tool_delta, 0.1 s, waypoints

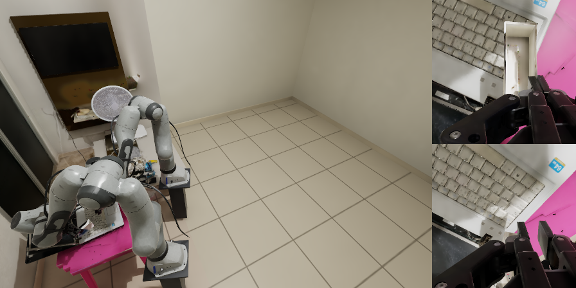R -691 1073 728, -14 96 -26, 92 3 -40, 16. L -748 1094 621, 26 89 37, 83 0 -56, 2. Camera 1240, 0 62 79, 100 0 0

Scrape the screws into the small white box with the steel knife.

R561501497497508481501 L468524479494501511498
